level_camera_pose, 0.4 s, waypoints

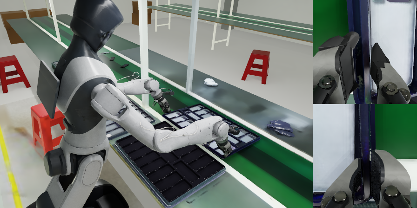R 401 901 985, 40 90 19, 59 -9 -80, 9. L 92 904 1435, 52 85 -3, 56 -37 -74, 10. Camera 957, 0 50 86, 100 0 0
R600725496540590519559491420009 L523726609552585497556463426010

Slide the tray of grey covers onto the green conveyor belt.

R604726499540590518558491419000 L527727612551586497557463426000
